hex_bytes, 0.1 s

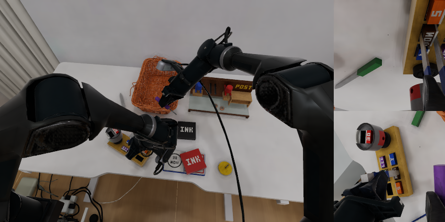R -9 494 366, -60 78 -18, 54 56 62, 13. L -113 590 266, -47 82 32, -55 1 -84, 17. Camera 681, 0 83 56, 100 0 0

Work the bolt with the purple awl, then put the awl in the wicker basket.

800800800800800800FFF80C8028087F2810802F2D
